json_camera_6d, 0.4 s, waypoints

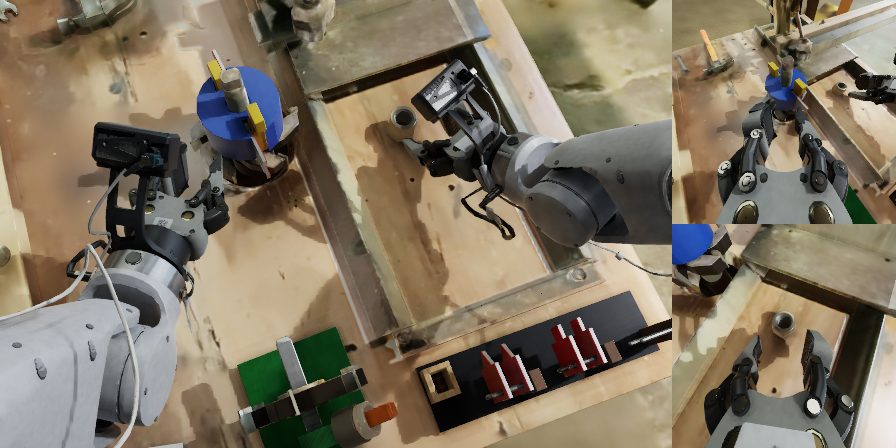R 116 -124 831, -58 -37 73, 71 -66 23, 57. L -143 -63 668, 17 -73 66, 98 15 -9, 25. Camera 798, 0 -32 -95
{"right": {"position": [0.116, -0.124, 0.831], "rotation": [-0.400, -0.650, -0.646, 0.711, -0.665, 0.228], "gripper": 0.057}, "left": {"position": [-0.143, -0.063, 0.668], "rotation": [0.034, -0.669, -0.742, 0.985, 0.150, -0.090], "gripper": 0.025}}

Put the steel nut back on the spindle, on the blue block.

{"right": {"position": [0.116, -0.124, 0.831], "rotation": [-0.400, -0.650, -0.646, 0.711, -0.665, 0.228], "gripper": 0.058}, "left": {"position": [-0.168, -0.050, 0.662], "rotation": [0.094, -0.617, -0.781, 0.952, 0.285, -0.111], "gripper": 0.026}}
